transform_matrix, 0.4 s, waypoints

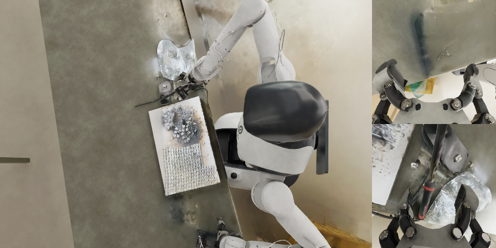R 411 -271 73, 50 14 -85, 73 -59 33, 91. L 143 482 106, 17 -1 -98, -4 -100 0, 120. Camera 326 157 1356, 3 -16 -99, -99 -12 -1
right matrix: 0.458 0.733 0.503 0.411 0.792 -0.594 0.143 -0.271 0.403 0.333 -0.852 0.073; gripper: 0.091
left matrix: 0.984 -0.037 0.175 0.143 -0.037 -0.999 -0.006 0.482 0.175 -0.001 -0.985 0.106; gripper: 0.120

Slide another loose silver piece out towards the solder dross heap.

right matrix: 0.455 0.735 0.503 0.438 0.794 -0.590 0.143 -0.256 0.402 0.335 -0.852 0.057; gripper: 0.092
left matrix: 0.984 -0.037 0.174 0.143 -0.036 -0.999 -0.006 0.482 0.174 0.000 -0.985 0.106
